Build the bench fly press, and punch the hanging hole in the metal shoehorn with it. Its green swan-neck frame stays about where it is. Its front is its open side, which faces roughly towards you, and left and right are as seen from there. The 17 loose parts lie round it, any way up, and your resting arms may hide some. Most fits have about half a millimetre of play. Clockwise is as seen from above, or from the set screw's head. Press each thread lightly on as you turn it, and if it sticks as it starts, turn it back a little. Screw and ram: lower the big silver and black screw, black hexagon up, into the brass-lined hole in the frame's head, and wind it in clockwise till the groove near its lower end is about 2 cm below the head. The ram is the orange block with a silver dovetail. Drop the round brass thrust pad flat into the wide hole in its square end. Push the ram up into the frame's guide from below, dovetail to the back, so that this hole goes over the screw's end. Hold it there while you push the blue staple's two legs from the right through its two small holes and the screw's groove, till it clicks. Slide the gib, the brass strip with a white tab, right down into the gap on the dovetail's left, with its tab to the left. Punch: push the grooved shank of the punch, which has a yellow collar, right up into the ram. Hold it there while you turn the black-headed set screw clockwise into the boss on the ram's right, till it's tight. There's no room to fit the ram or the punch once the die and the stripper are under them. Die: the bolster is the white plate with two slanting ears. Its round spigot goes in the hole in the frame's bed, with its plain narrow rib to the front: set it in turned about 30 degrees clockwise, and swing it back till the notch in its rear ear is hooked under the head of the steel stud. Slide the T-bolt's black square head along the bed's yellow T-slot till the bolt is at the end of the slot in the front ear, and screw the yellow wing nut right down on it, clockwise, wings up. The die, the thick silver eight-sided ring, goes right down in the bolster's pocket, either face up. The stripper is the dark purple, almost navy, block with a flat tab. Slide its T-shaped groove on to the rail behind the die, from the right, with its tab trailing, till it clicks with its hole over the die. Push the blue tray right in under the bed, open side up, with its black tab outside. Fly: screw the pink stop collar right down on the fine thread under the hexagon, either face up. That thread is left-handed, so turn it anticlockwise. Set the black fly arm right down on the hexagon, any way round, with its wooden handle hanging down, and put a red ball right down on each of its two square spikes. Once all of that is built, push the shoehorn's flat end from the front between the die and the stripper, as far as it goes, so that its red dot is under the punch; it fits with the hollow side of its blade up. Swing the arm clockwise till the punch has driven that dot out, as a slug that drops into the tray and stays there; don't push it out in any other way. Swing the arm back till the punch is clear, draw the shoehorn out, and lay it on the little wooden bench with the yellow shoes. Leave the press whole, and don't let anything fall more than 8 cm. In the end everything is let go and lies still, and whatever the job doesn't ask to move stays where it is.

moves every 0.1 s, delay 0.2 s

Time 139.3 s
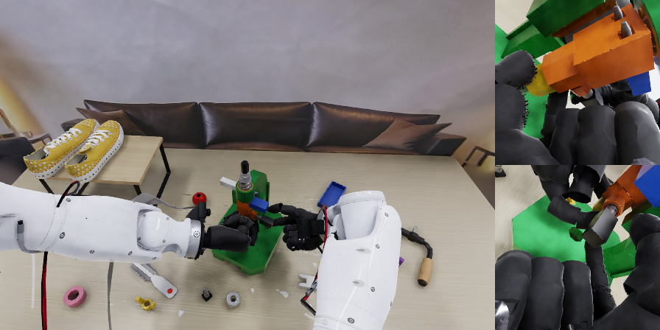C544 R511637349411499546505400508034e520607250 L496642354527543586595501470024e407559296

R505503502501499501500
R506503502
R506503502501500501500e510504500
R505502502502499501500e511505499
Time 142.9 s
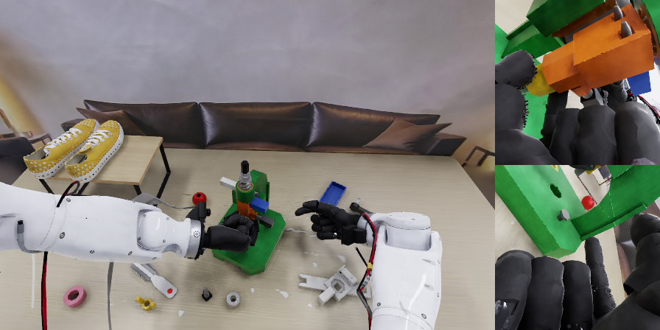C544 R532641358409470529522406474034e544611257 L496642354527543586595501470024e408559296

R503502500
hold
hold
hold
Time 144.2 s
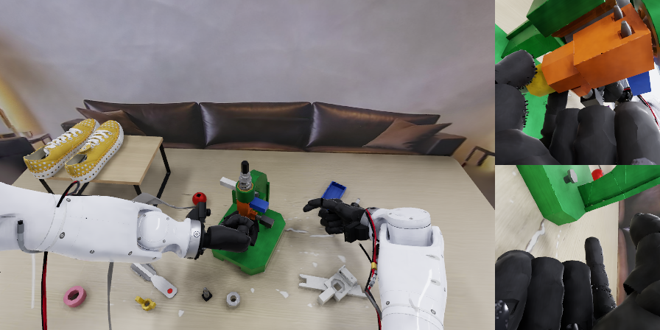C544 R538645363406483529506407464034e550611257 L496642354527543586595501470024e408559296

R509503515512502480500e516502492
R506500515513501480500e517501491
R503498514514501481500e518501491
R499495513516500482500e518500490
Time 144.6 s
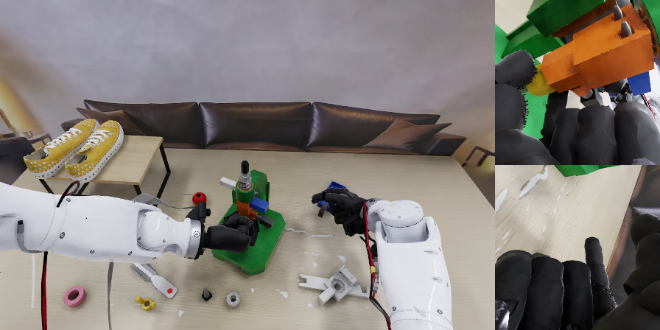C544 R544646370406505533478416451034e556612255 L496642354527543586595501470024e408559296

R494494509516500483500e519500489
R489492505516499484500e519499489
R483492501517498486500e519498488
R479492496517497488500e520498488
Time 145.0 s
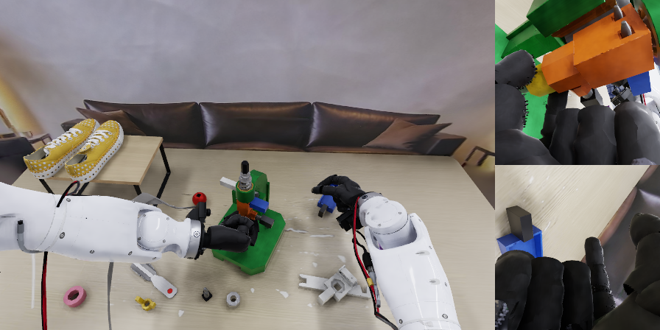C544 R546643377411522540455441433034e564612251 L496642354527543586595501470024e408559296

R476493490517496490500e520497488
R474494484516496493500e519496488
R472496478515496496500e519496487
R472498474514496498500e518495488
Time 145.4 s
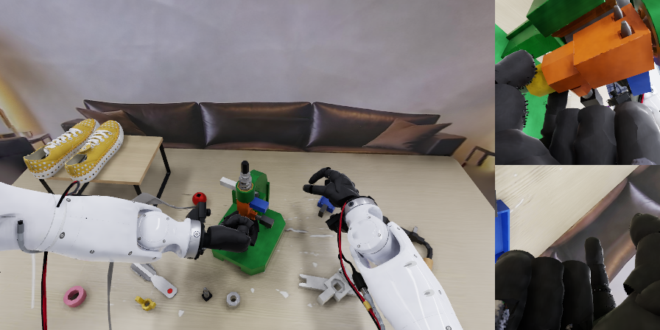C544 R539638377414525545449469420034e572610246 L496642354527543586595501470024e408559296

R473500470512496499500e518494489
R476501466510496500500e517494489
R479502464509496502500e516494489
R482504463508497504500e515494490
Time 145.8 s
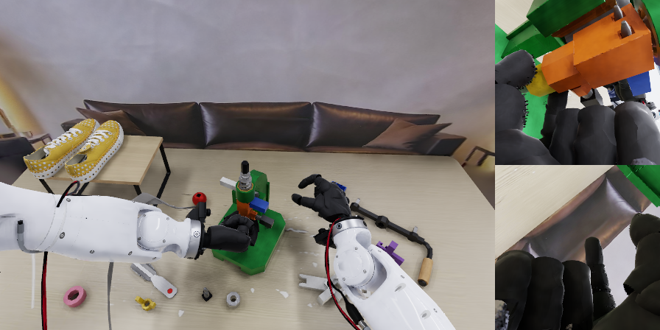C544 R530635367413517546452487413034e580608242 L496642354527543586595501470024e408559296

R486505463506498504500e514493491
R489506464504498504500e513494491
R492505467504499504500e511494492
R494505470503499504500e509495494
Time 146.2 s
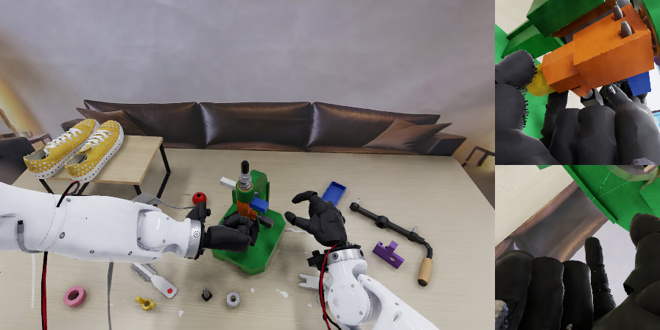C544 R525635353411507546454495411034e586606238 L496642354527543586595501470024e408559296

R496505474501499504500e508495494
R498504479501500503500e507496495
R498503484e504497497
R498503490500499501500e503498498
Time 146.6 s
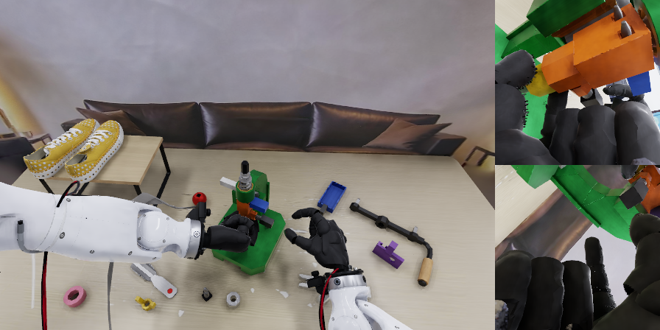C544 R524636343411500546454497411034e589603236 L496642354527543586595501470024e408559296

R498502495e501499499
R499501498
R499501498
hold
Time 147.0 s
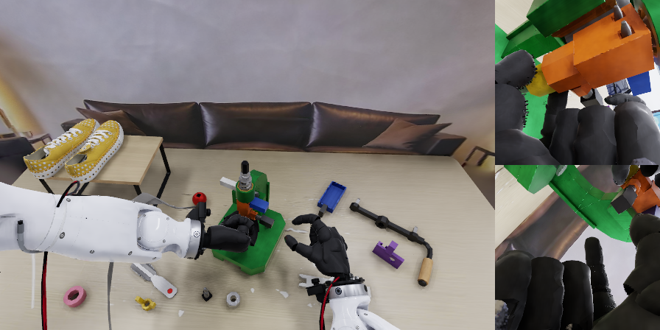C544 R524636340411498545455497411034e590603235 L496642354527543586595501470024e408559296

hold
R499501499
R499501499
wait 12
R490500504
R480500509
R484499507
R488499507501500500500
R487500508
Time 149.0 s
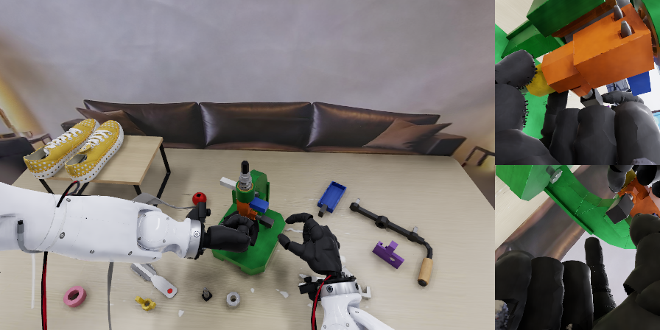C544 R519637341411498545455496411034e587605237 L496642354527543586595501470024e408559296

R485498508502501500500
R491499506
R493500505
R494500505
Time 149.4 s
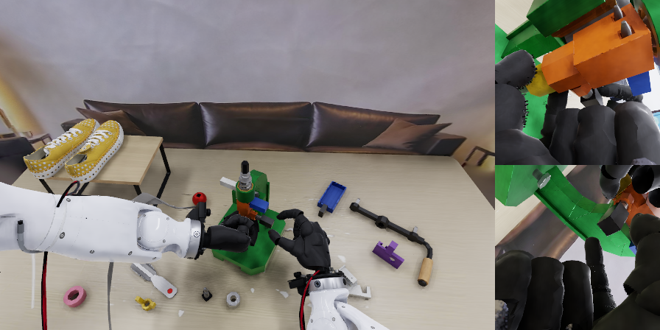C544 R514636344411497546454498411034e583607239 L496642354527543586595501470024e408559296

R492499504
R494500503
R494500503
R494500504
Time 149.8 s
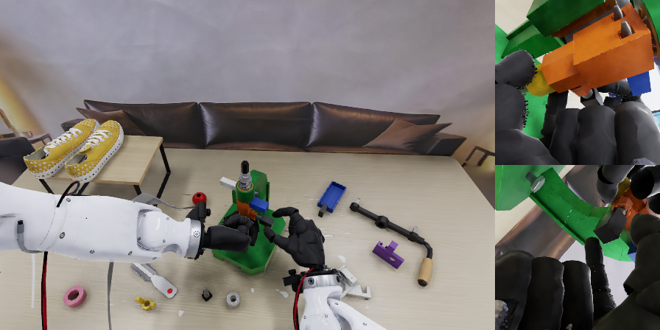C544 R512636345412497546454498411034e581608240 L496642354527543586595501470024e408559296

R493499504
R495499503
R498500501
hold
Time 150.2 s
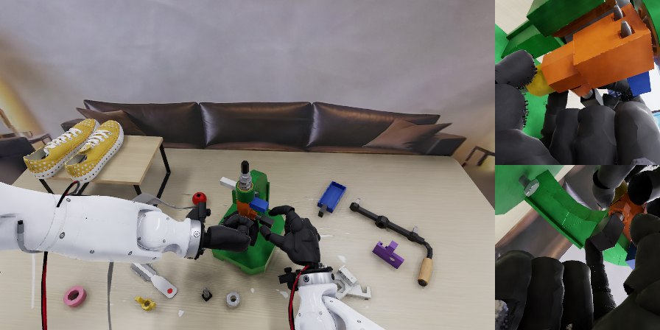C544 R510636346411497546454498411034e580608241 L496642354527543586595501470024e408559296

R500500501500499499464
R500500501500499499464
R500500501500500499489
R500500500500500500489
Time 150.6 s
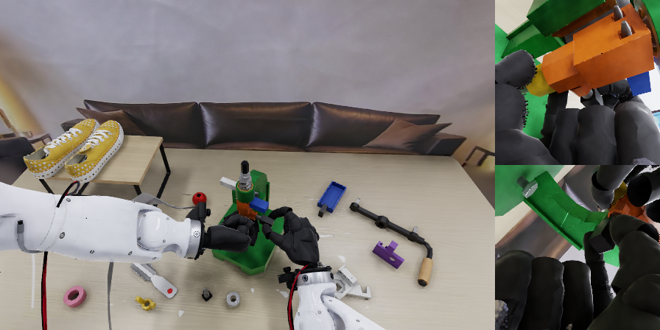C544 R509636347411497546454498411015e580608241 L496642354527543586595501470024e408559296

R500500500500500500489
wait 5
R499500501
hold
hold
hold
R497500502491499504490
R497499502481499509490
R499498499478499511490
R502498497478499512490
R504498497479499512490
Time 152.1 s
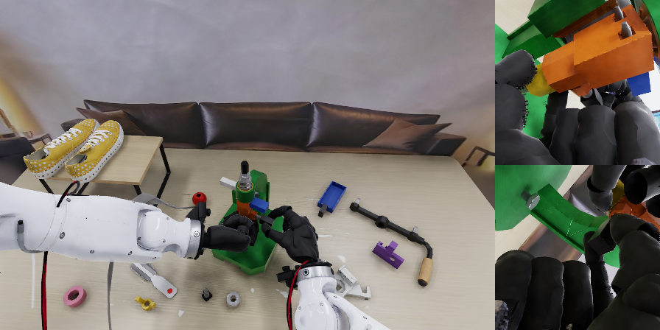C544 R509637347411498546455478413015e582608240 L496642354527543586595501470024e408559296

R502498499479499511490
R500499500479499510490
R499499501479499510490
R498499502478499511490
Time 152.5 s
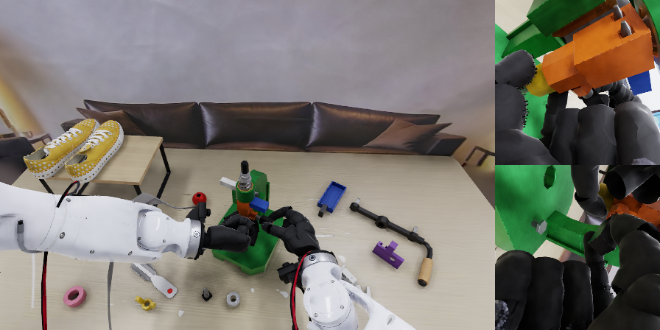C544 R509636347411497546463445425015e585606237 L496642354527543586595501470024e408559296

R498498502478499511490
R499498501479500511490
R500497500479500512490
R501497500479499512490
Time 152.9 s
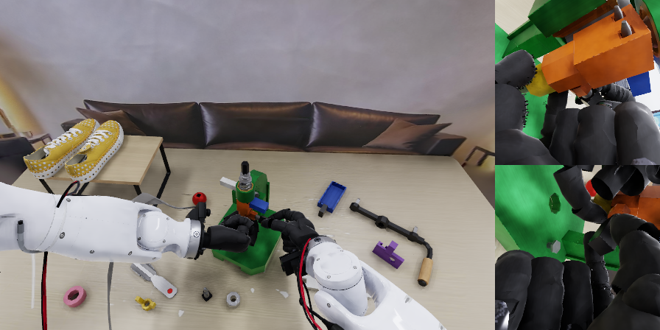C544 R508637347411498546475418448015e585606239 L496642354527543586595501470024e408559296

R500498501479499511490
R498498503478499511490
R496498503478499512490
R497497503488500507490e498498513
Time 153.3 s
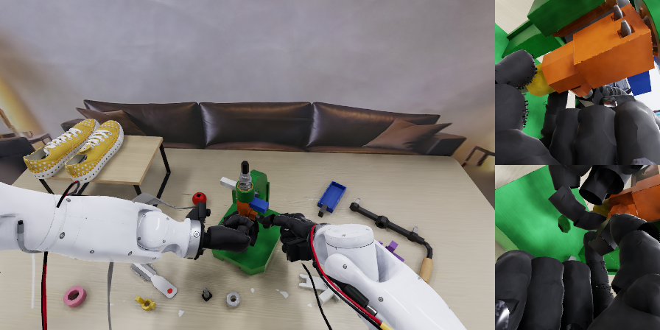C544 R508637347411498546490403477015e583607242 L496642354527543586595501470024e408559296

R499497502498500503490e504496507
R500497500
R501497499
R500500500
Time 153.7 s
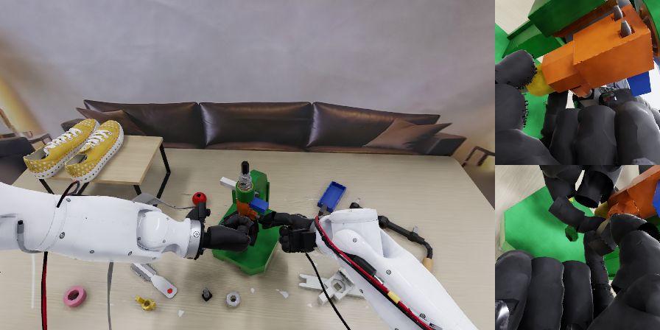C544 R508637347411498546498400492015e581607245 L496642354527543586595501470024e407559296

hold
hold
hold
hold
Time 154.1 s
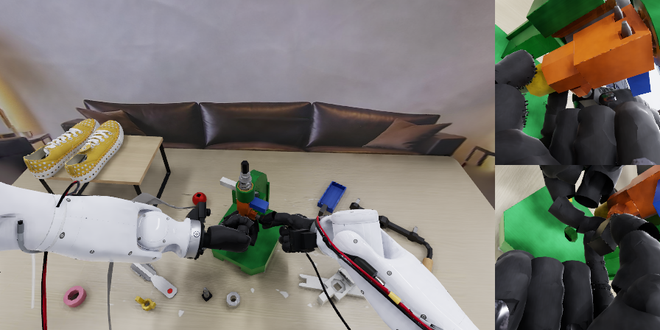C544 R508637347411497546499400492015e582607245 L496642354527543586595500470024e407559296

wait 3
R500499500500500500526
R500499500500500500526
R500500500500500500516
hold
hold
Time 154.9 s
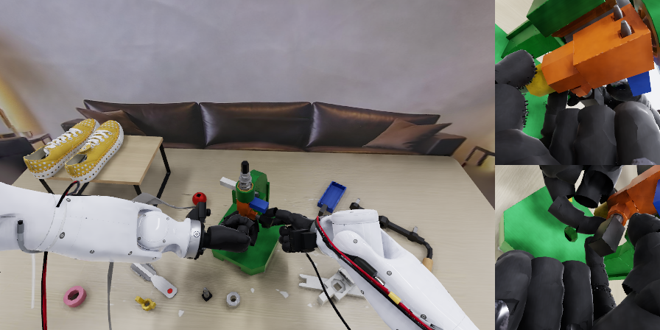C544 R508637347411497546499400491032e582606245 L496642354527543586595501470024e407559296

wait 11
R502498499503500497500
R503496499506500495500
R500498497523500487500
R498501497540501479500e520491486
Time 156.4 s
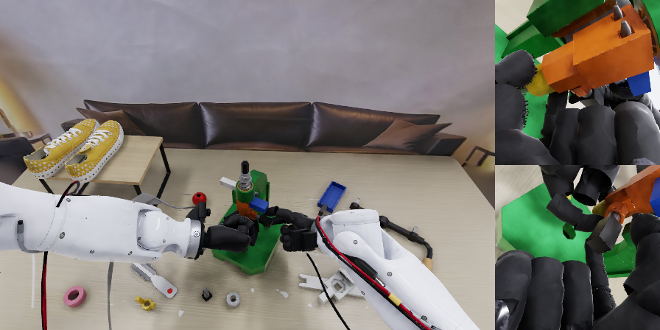C544 R509636348411498546496401488034e583606244 L496642354527543586595501470024e407559296

R493505489543499477500e515493487
R492507488542498477500
R494509491541499477500
R496511493542500477500
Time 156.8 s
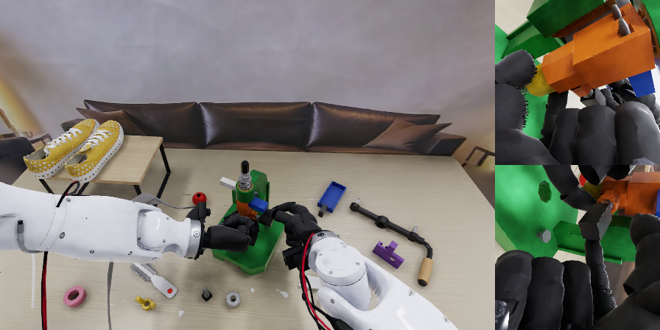C544 R510633349412497547468429437034e587604241 L496642354527543586595501470024e407559296

R496511495542501477500
R497511497542501477500
R498509499523500486500
R500509501504500496500
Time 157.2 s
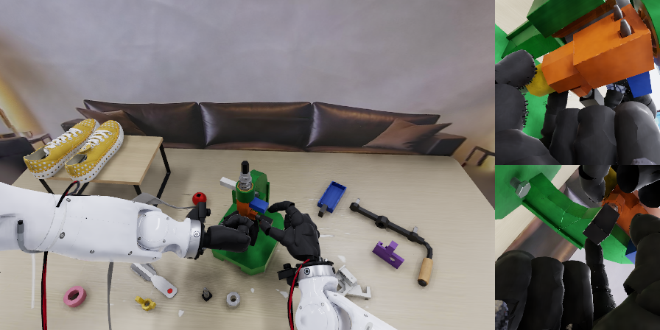C544 R509634347412496546454496411034e582607242 L496642354527543586595501470024e407559296

R499502500
R498502499
R498501499
hold
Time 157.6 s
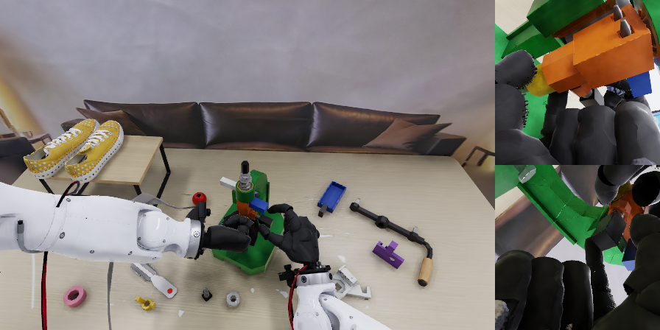C544 R509636347411497546454511412034e578608245 L496642354527543586595501470024e408559296

R499501499500500500464
R499501499500500500464
R499502499500500499489
R499502499499500499489
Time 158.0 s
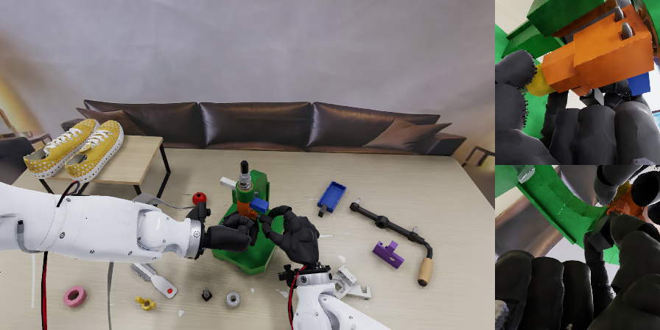C544 R509635347411497546454511412015e578608245 L496642354527543586595501470024e408559296

R499502500499500500489
R499502500
R499502499
R499502499
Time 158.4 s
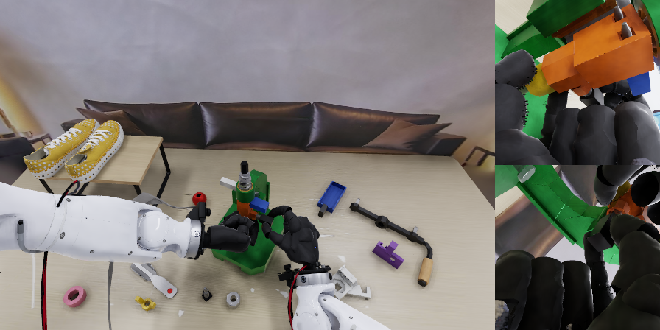C544 R509635347412497547453511412015e579608245 L496642354527543586595501470024e408559296

R499502500
R499502500
R499502499
R499502499
R499502500
hold
R499502499
R499502499
R499502500
R499502500
R499502500
R499502500
R498502500493499503490
R498502500486499507490
R500501499484499508490
R501501497484499507490
R502501497484499507490
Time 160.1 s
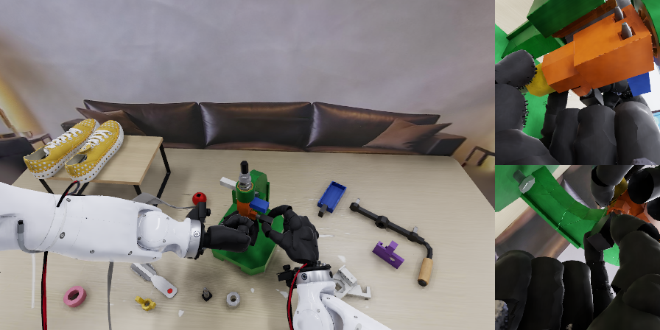C544 R509636347412497546454497411015e581607244 L496642354527543586595501470024e408559296

R500501498484499508490
R498501499484499508490
R497501500484499508490
R497501499484499508490
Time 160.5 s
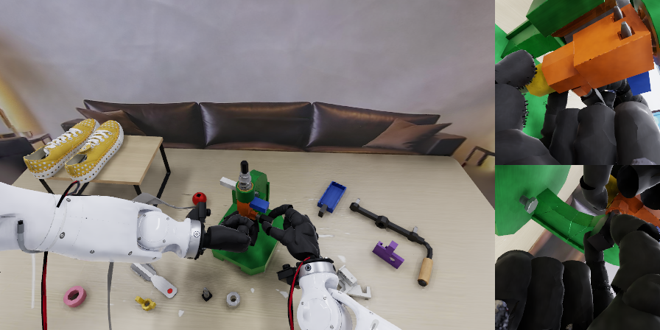C544 R509636347411497546456471415015e584606241 L496642354527543586595501470024e408559296

R498501498484499508490
R500500497484499508490
R500500497485499508490
R499500498485499508490
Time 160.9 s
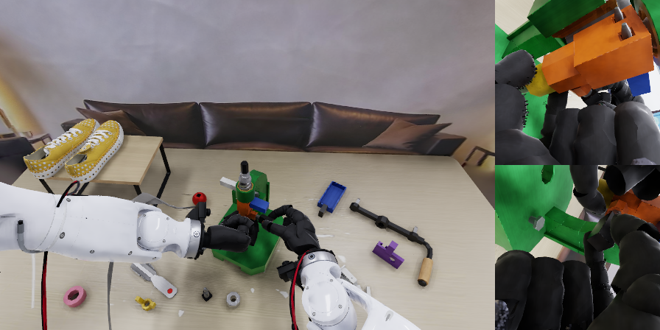C544 R509636348412497547462447424015e586605240 L496642354527543586595501470024e408559296

R497501500484499508490
R495501500484499508490
R496500500484499509490
R500500500500500500490
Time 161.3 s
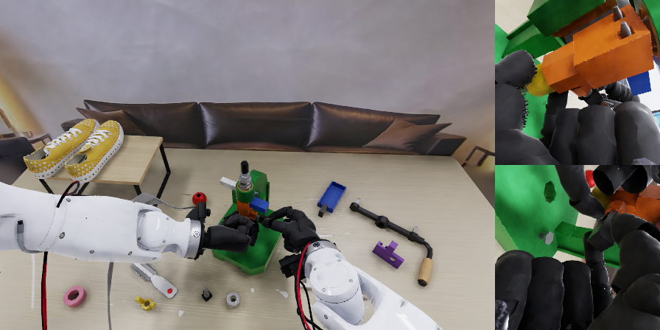C544 R509636348412497547469427439015e587604240 L496642354527543586595501470024e407559296

R500500500500500500490
R499502498496500503490
hold
hold
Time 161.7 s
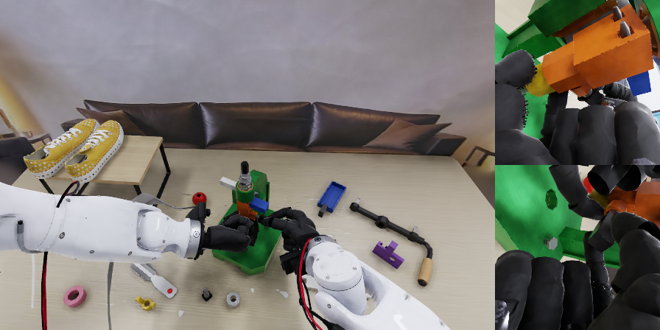C544 R509636348412497547473422444015e587604240 L496642354527543586595501470024e407559295

hold
R500501499499500500526
R500501499499500500526
R500501499500500500516
hold
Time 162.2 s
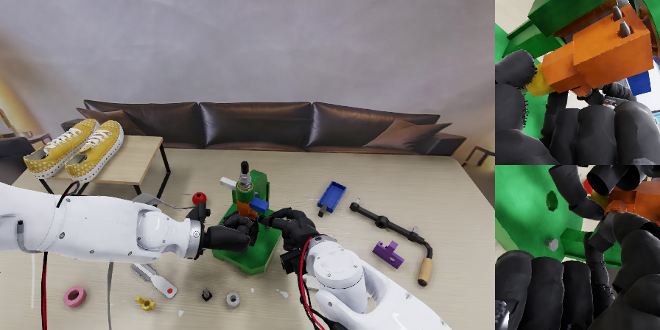C544 R509636348412497547473421445024e587604240 L496642354527543586595501470024e407559295

hold
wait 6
L500500500500500500520
L500500500500500500520
L500500500500500500515
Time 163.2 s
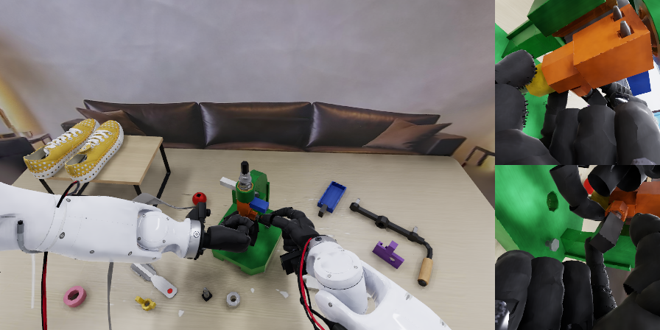C544 R509636348412497547473421445034e587604240 L496642354527543586595501470024e407559296

L498503499
L498503498
L498503498
L498503498
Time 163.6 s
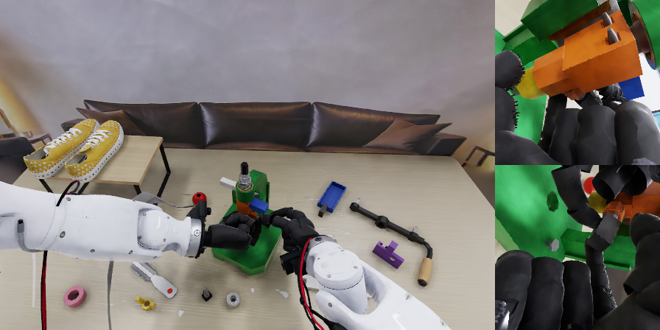C544 R509636348412497547473421445034e587604240 L496641354527542586595500470037e408559296

R510500494 L495498489
R521501489 L491493479
R523502487501496494500 L489494474494498499500
R519503487503492489500 L490495475490495498500
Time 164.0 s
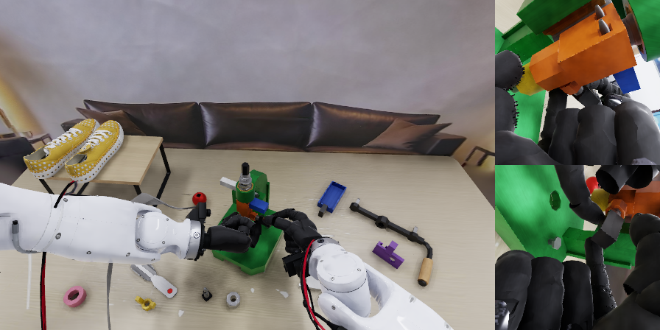C544 R510636347412497547473421445034e588604239 L496640353527542586595500470038e407558295

R512502489505490487500 L492501480486493497500
R507503490505489486500 L494506485484492496500
R504503492505489486500 L495507488484492496505
R505503492505489486500 L495508487483492496505
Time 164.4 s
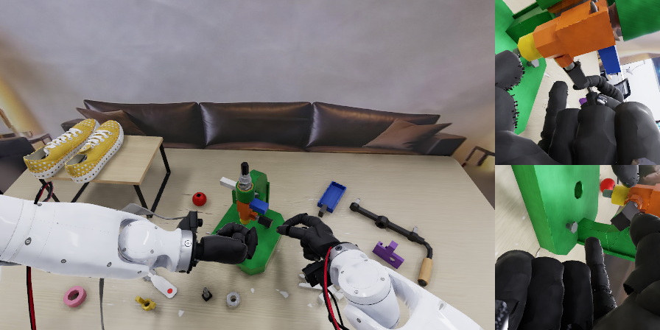C544 R518638341408509537468428438034e598596237 L493638343522555581597492478038e400554292

R505503492505489486500 L495508487483492496500
R505503492505489485500 L496508487483492496500
R504503492505489485500 L496508488483492496500
R504502492505490486500 L495507488484492496500e490508491
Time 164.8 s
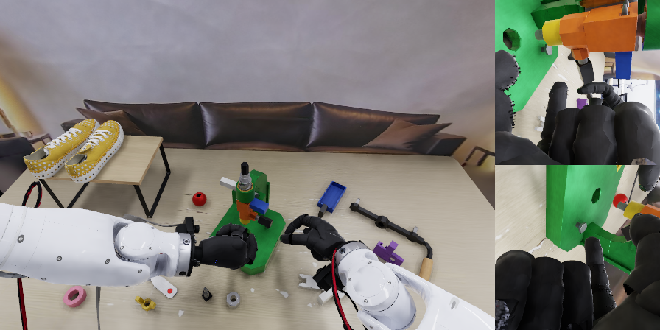C544 R521640338407527524465441427034e603590239 L492641339517572568598483493041e397555290

R505503492505490486500 L495507488484492496505e490508490
R505503492505489486500 L496508487483492496505
R505503493505489486500 L496508488483492496500
R505502493505490486500 L495507488483492496500
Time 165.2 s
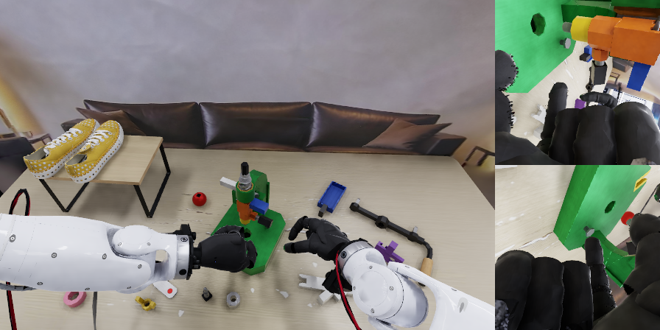C544 R522641335411543514465453419034e607586241 L490643335515583553597478508043e394557287

R505503492505490486500 L495507488483492496500
R504503492505489486500 L495507488484492496500
R505503492505489486500 L495508488484492496505
R505502493505490486500 L495508487483492496505
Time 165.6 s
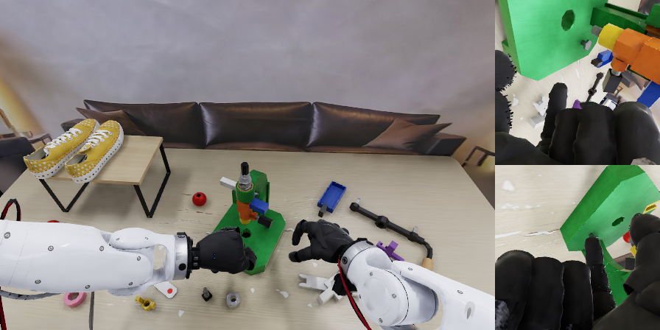C544 R525643331422562503471469410034e610580243 L489645330515594530593476527045e392559285

R505503492505490486500 L496508487483492496500
R504503492505490486500 L496507488483492496500
R505503492505490486500 L495507488483492495500
R504502492505489486500 L495507488484492495500e493509490
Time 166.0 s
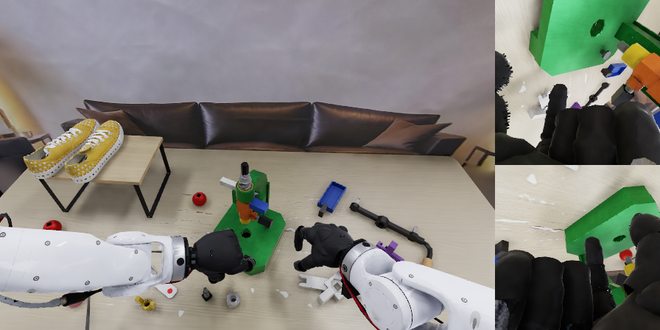C544 R527645328437578498480481404034e612577244 L488648326519598509587479544048e390560283

R505503492505489486500 L494509489484491496500
R504503492505490486500 L494509489483491496500
R504503492504490486500 L494509489483492497500
R504502492504490486500 L494508490484492497500
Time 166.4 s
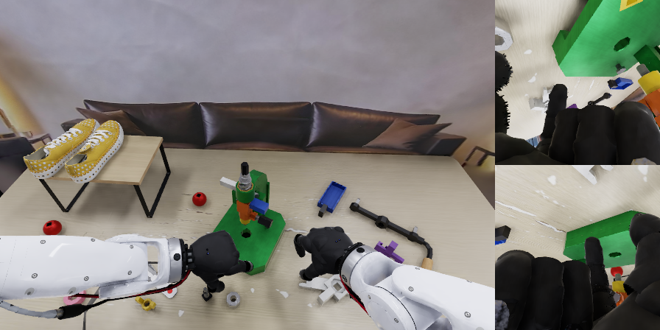C544 R530646324456589496493492401034e613574245 L487650321526596488580485558048e388563280

R505502492505490486500 L494508490484491496500
R504503492505489486500 L493509489483491496500
R504503491505489486500 L494507493490495498500
R504503492505490486500 L496504498
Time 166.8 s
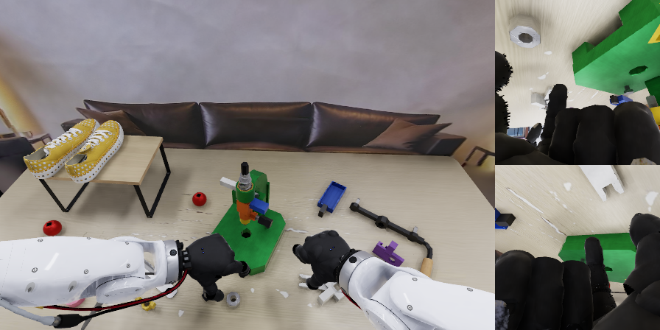C544 R532648321476597498507499400034e613572246 L486652317534589469572496570048e387564278

R504503491505490486500 L497502499
R503503491505490487500 L497502499
R504504491504490487500 L498502499
R505504491504490486500 L498502498
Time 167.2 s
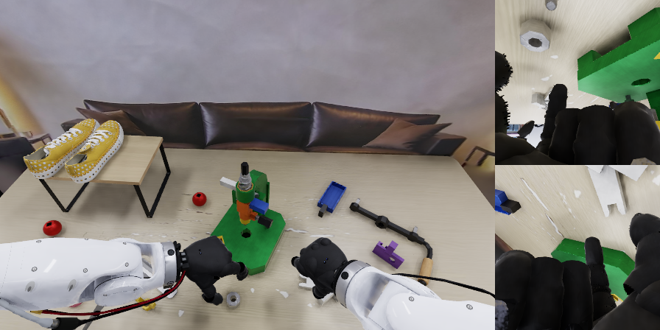C544 R534649318498600504523504403034e614571246 L485653316536587466570499572048e387565278

R505503492505490486500 L498502498
R504503491505489486500 L498502498
R501502494502494492500 L498502499
R501502495502495494500 L498503499
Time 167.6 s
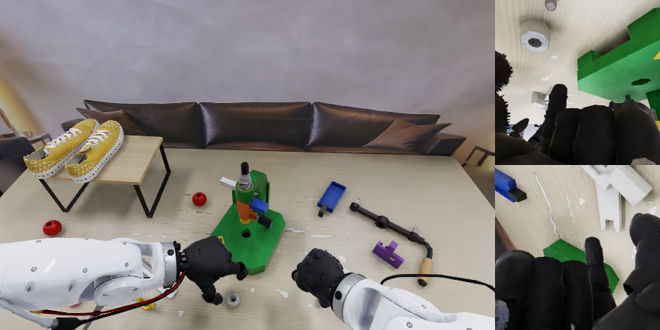C544 R537651314517598513539505408034e614571247 L485653316536587466570499572048e387565278

R502501496504493491500 L498502499
R502503494503494491500 L498502499
R501502494502494492500 L499501499
R501502494503493491500 L499501499
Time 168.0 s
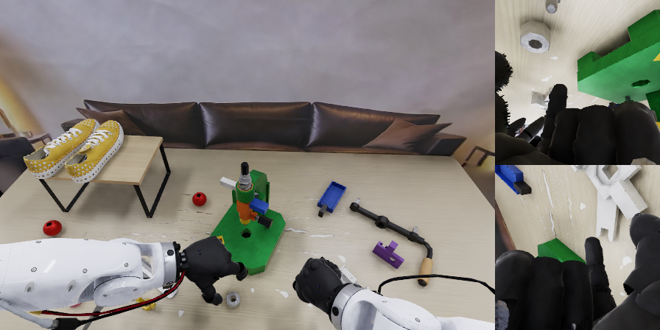C544 R538652312528594519548503412034e614571247 L485653316536587466570499572048e387565278

R502502495503493491500 L499501499
R500502496501496495500 L499501499
L499501499
R498498501 L499501499
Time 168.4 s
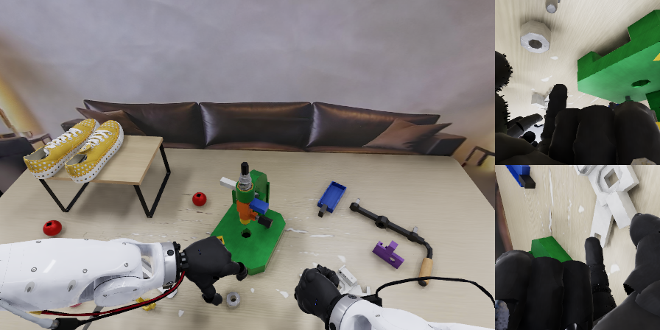C544 R539653310538589526556500417034e613571247 L485653316536587466570499572048e387565278

R499498501 L499501499
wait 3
R502509503 L502511498500502500500
R504518505500500501500 L504519497500503500500
R505521505 L504522496499503501500
R503512502 L503512498
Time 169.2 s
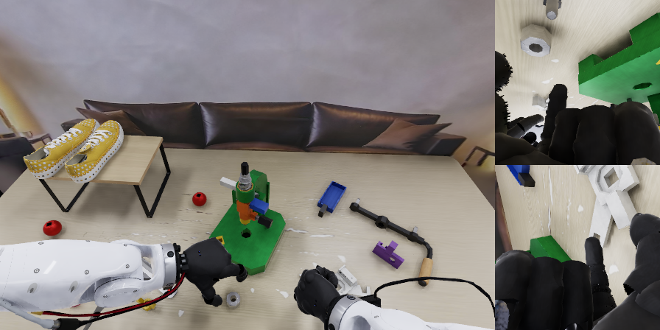C544 R539655311538589526557501418034e613572247 L485655315536587465571499571048e387566278

R502509501500500500495 L502509499500501500495
R502510502500499501495 L503510499501502500495
R503511502 L503511498
R502509501 L503509498
